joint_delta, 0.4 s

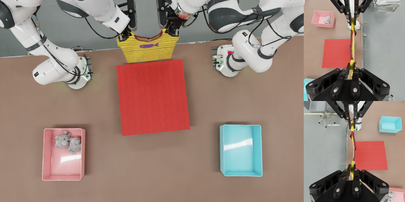R joints 29 -52 35 -111 37 83 -24, -65 -113 573, 0 28 -96, 100 1 0, 12. L joints -60 -29 -29 -105 -14 96 2, -68 64 572, 0 -28 -96, -100 -2 0, 11. Camera 336 -38 1519, -9 1 -100, 8 100 0

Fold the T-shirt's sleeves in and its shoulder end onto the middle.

R500500500500500500500489 L500500500500500500500489
